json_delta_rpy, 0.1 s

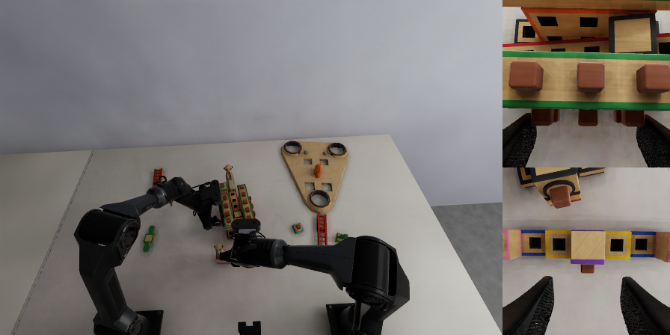R 175 -19 105, 27 1 -96, -1 -100 -1, 51. L 349 90 68, 9 -48 -87, -98 -19 0, 77. Camera -96 -35 887, 62 0 -79, -3 -100 -3

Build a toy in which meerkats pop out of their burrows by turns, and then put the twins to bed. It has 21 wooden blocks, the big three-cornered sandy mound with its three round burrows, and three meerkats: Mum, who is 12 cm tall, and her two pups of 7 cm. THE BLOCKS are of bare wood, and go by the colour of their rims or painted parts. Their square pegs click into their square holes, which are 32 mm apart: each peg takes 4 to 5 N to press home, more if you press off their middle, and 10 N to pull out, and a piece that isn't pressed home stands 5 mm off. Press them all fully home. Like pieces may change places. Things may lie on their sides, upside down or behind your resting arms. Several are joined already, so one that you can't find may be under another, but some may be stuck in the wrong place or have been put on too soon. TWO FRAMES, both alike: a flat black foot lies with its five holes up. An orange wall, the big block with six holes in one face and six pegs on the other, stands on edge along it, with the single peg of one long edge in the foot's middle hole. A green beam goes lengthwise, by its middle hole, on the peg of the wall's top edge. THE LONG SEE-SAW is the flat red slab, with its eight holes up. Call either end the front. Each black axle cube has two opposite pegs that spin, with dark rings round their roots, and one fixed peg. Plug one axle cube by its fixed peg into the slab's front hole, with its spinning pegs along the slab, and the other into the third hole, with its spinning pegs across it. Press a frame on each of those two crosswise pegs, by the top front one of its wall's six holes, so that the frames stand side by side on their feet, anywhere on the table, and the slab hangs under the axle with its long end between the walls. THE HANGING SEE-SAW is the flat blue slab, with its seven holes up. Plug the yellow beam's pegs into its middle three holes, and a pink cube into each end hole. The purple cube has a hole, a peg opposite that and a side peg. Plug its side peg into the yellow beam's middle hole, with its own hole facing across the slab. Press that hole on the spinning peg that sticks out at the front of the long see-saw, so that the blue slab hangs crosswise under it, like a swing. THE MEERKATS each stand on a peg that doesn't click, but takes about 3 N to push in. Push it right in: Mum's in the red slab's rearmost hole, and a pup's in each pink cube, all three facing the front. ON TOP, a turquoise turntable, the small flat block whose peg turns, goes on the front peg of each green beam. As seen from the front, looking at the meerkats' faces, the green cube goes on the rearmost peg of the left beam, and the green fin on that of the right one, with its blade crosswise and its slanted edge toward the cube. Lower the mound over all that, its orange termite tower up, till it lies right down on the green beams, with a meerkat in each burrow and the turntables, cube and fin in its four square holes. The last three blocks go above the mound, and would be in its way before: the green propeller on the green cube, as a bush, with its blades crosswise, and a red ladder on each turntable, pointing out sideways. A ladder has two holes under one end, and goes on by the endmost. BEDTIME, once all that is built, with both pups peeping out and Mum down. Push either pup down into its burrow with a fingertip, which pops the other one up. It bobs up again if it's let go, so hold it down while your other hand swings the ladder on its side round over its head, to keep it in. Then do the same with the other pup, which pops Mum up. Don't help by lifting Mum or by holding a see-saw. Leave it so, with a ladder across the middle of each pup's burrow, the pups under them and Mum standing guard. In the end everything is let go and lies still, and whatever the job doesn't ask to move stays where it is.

{"right": {"position": {"x": 1.3, "y": 0.0, "z": -5.1}, "grip": 0.50}, "left": {"grip": 0.36}}
